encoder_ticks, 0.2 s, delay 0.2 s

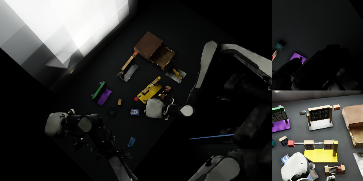R joints -31 -115 54 -95 -73 16, 278 114 16, -15 31 -94, 91 42 0, 61, tips -47 -115 68, -47 -29 74, -30 -74 2, -42 -74 -12, -52 -71 -29. L joints 8 -43 79 62 56 -4, 520 443 206, 14 -14 -98, 70 71 0, 58, tips 8 -111 80, 9 -28 81, 18 -73 14, 36 -72 6, 55 -70 -2. Camera 239 317 1011, 19 -21 -96, -76 -65 0
1699,738,2661,967,1213,2225,61,-47,-115,68,-47,-29,74,-30,-74,2,-42,-74,-12,-52,-71,-29,2140,1559,2950,2749,2685,2004,58,8,-111,80,9,-28,81,18,-73,14,36,-72,6,55,-70,-2

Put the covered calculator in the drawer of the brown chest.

1698,736,2662,966,1212,2225,8,-48,-107,67,-48,-36,73,-30,-74,2,-42,-74,-12,-52,-71,-29,2140,1559,2950,2749,2685,2004,64,8,-111,80,9,-28,81,18,-73,14,36,-72,6,55,-70,-2
